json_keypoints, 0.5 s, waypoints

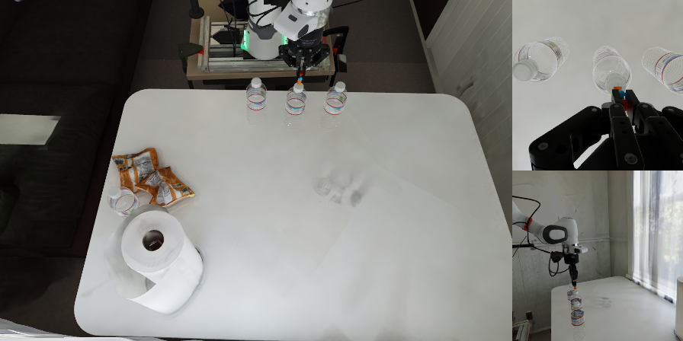R 358 88 248, 1 1 -100, 0 100 1, 11. Camera 1000 -37 924, -45 0 -89, 1 100 0
{"arm": {"points": [356.9, 87.7, 367.7, 357.8, 73.0, 247.6, 357.8, 103.6, 247.7]}}

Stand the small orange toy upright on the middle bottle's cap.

{"arm": {"points": [357.3, 88.6, 354.5, 357.7, 79.0, 234.4, 357.8, 99.0, 234.5]}}
